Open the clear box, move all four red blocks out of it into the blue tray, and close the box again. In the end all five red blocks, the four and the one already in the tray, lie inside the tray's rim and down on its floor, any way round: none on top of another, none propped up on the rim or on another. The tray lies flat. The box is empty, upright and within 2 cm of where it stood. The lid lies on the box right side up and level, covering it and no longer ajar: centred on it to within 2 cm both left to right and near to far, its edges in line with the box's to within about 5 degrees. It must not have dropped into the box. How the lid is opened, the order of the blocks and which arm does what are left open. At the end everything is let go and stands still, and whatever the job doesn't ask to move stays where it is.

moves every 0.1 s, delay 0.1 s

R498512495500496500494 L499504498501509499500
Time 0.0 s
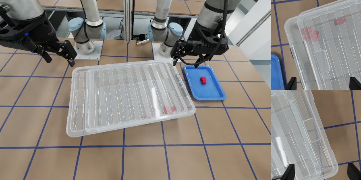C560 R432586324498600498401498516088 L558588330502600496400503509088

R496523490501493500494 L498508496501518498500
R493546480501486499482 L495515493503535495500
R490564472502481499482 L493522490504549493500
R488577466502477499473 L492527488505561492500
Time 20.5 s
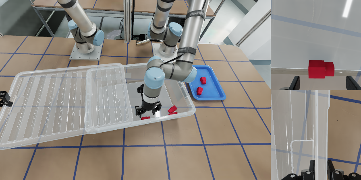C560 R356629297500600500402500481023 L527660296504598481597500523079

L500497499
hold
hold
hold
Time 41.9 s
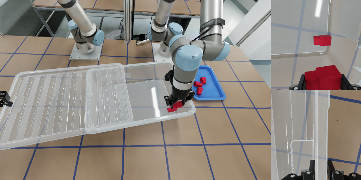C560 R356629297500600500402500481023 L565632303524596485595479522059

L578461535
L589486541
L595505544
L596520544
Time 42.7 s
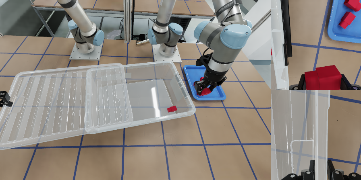C560 R356629297500600500402500481023 L605627321524596485596480522059

L590553542
L588556541
L588559541
L586560541
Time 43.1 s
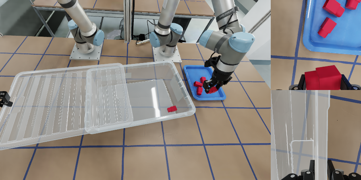C560 R356629297500600500402500481023 L627639331524596484596480522059

L585560540499500501490
L573552535
L562544530
L543531521
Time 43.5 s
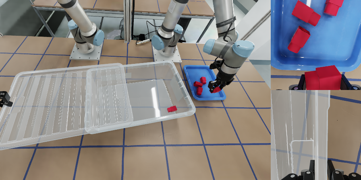C560 R356629297500600500402500481023 L647653340523596484596481522059

L527520514
L515511508
L508506504
L504503502
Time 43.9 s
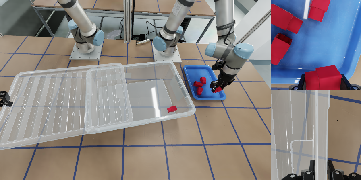C560 R356629297500600500402500481023 L654658344523596484596481522059

L502501501
hold
hold
hold
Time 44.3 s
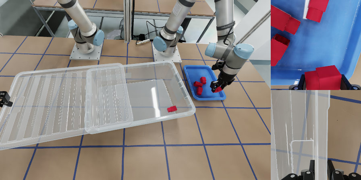C560 R356629297500600500402500481023 L655659344523596484596481522059

hold
L500510500
L500521500
L500530500
L500537500
L500536500
L500534500
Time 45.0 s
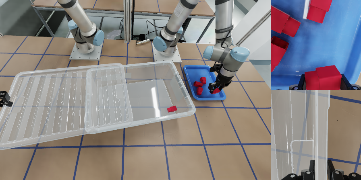C560 R356629297500600500402500481023 L655664344523596484596481522059

L500525500
L500518499
L500510500500500500521
L499504500500500500521
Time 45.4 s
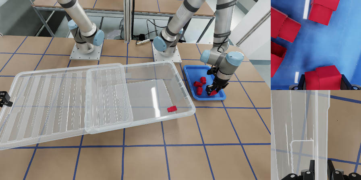C560 R356629297500600500402500481023 L655672344523596484596481522059

L499501500500500500521
L499500500500500500521
L499499500500500500521
L500499500500500500506
